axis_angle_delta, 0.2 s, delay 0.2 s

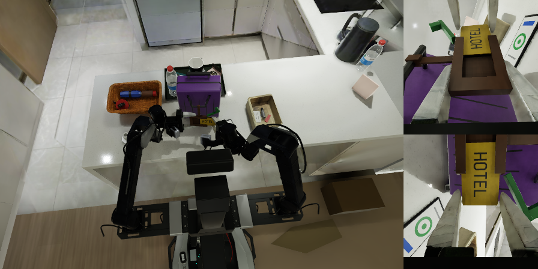R 383 -61 156, 86 32 -39, 41 -1 91, 45. L 412 28 144, -6 -100 1, -40 2 -92, 58. Camera -141 27 1065, 46 -3 -89, -10 -100 -2

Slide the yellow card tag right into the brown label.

right position: -0.1 0.2 0.0; rotation: 0.29 0.10 0.95 0.4; gripper: 6.0
left position: 0.0 0.0 0.0; rotation: -0.29 -0.87 0.41 0.1; gripper: 1.7
